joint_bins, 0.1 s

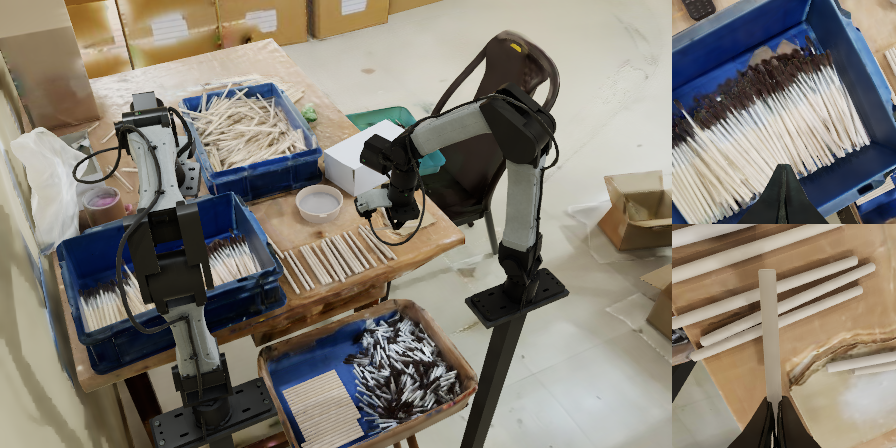R joints 28 99 60 -45 4 -48, 280 -192 64, 11 -1 -99, 96 -24 11, 5. L joints -7 83 87 -72 7 17, 314 268 271, 36 -17 -91, -43 -90 0, 0. Camera -587 363 981, 68 -31 -67, -42 -91 0

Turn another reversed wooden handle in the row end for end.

135 136 138 124 127 149 0 128 128 128 128 128 128 0
